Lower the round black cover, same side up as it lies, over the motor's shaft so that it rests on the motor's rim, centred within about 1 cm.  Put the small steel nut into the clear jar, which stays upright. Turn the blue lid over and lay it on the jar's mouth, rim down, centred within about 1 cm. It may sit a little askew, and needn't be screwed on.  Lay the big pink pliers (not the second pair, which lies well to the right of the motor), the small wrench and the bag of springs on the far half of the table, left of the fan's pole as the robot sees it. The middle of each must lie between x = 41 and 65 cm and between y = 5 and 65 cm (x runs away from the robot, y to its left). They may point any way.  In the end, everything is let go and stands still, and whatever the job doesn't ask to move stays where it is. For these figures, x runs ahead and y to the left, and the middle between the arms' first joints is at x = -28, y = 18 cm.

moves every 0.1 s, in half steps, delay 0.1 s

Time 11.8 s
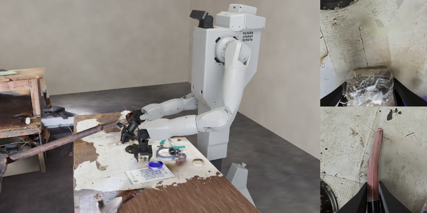C520 R436734722445579472455500589017e565681780 L475735662498598521600501505061e579656628

L505506502
L505506502
L505504502
L505504502
L505506502
L505506502
L505506502
L505506502
L505506502
L507506501
L505504502
L505504502
L505504502
L505504502
L505504502
L505504502
R495490498 L501494497499496498500
R489478496 L496482496500492500500
R479460477500490500490 L483454484499482503500
R470440457500482500490 L473432473500476504500
R458432443499466503490 L451410442500466509500
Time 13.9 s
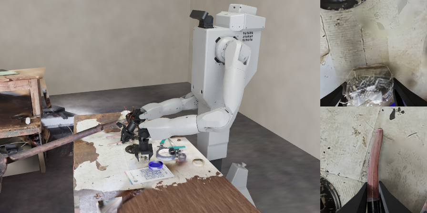C520 R436732719449581471451501587017e562681781 L476732662498598521599500513061e580656627

R450432440499458507490e392482557 L434400417498460510500
R445446449499456507490 L426422396498456510500
R442458460501460506490 L422446389498456510500
R441468458501462506490 L424480384498456510500
R444474450501464506490 L425498390500458509500
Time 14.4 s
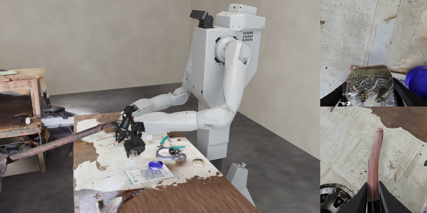C520 R431724702464580452422503563017e539676790 L460715638483597516587507548061e576651624

R448482450501466506490 L426516407502460508500
R454488449499468507490 L427526413501462506500
R457494450498470505490 L439532432503470505500
R458498452499470503490 L446528446501478506500
R455494451500474504490 L465532471502490504500
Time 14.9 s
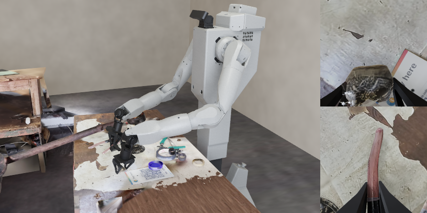C520 R425727690480580444407502535017e520666787 L446724614475596508566511574061e565651631

R456486444498478505490 L475534490
R469492446496486504490 L485526501
R481504458495494503490 L486514503
R492514475 L487504502
R496518491 L487500502
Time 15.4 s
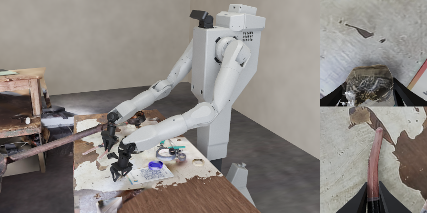C520 R418730682487579441403501523017e510658777 L444733611474596508565511575061e558650636

R495508494 L489494501
R489496492 L489492501
R491492491 L489490501499498503526
R494492492 L489488501499498503526
R494492492499500503524 L493492504501500502517
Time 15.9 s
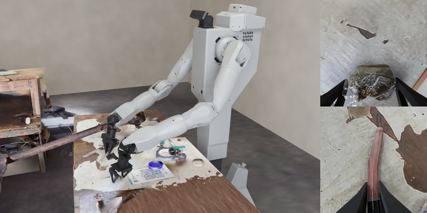C520 R418734682487579441403501523017e510658774 L443734611473596507564512576077e557650637

R494492492499500503524 L492490502
R494492492499500503520 L493490499
R497494495 L493490499
R498496496 L494492501
L496494500
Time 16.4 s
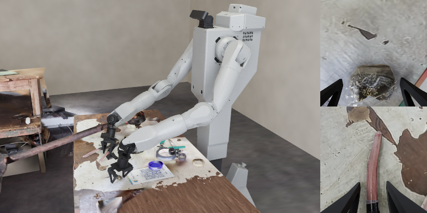C520 R418733681486579440403500523040e509658774 L443733611473596507564512576086e557650637

L496496500
L496496500
L496496502
L496496502
L496496502
L497496499
L498496501
L498498501
L497496499
L496496497
L497496499
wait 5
R500494500 L499492498
R500486500 L499486498
R501464502 L498464501
R502450504 L499446498
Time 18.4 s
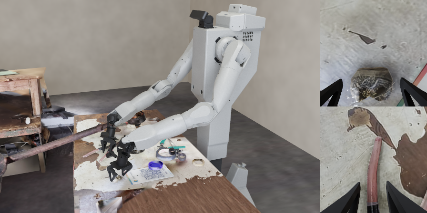C520 R418730679486579440403500523040e509658775 L442731613473596508564512576086e558650636

R522446521500480500508 L513444500499506503500
R547454535500462500508 L528450506497512504500
R554474549502448499509 L547462519494528505500
R553486552502442499506 L560476530495540507500
R554492549503442501507 L572480536493548508500
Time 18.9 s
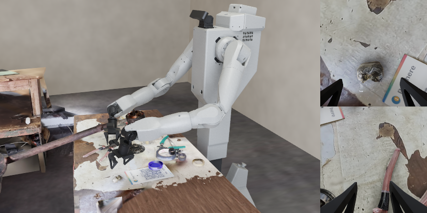C520 R428718683506578437400501493050e506657786 L445715617469594512574516566086e568650628

R549484540499442503505 L575476538493552508500
R552482537498440501507 L577470542492554511500
R555486537498438501505 L574470541492554511500
R555490537498440501506 L566476534493546508500
R556494539500440500505 L555484529494538505500
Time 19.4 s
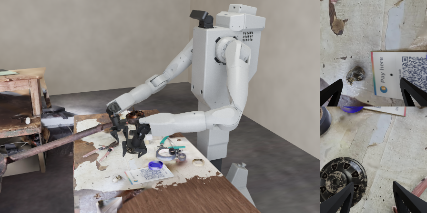C520 R444715692538577449420500440060e501653792 L461707629468592522593527525086e586649617

R557496538500440500508 L536490518496524504500
R558496536500442500506 L523494511496516502500
R551512530500460500509 L513500504498508501500
R547530526499476498507 L507502501
R526536521499490498500 L503504501
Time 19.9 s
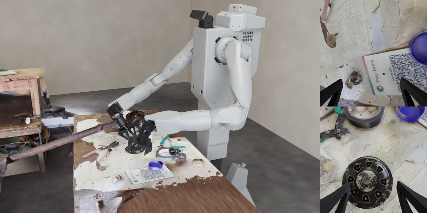C520 R458715699557577471455499411073e500651792 L468705633469592525595530508086e593646613

R513540516e494492510
R505526511e488488508
R494506510
R485490505
R492494506
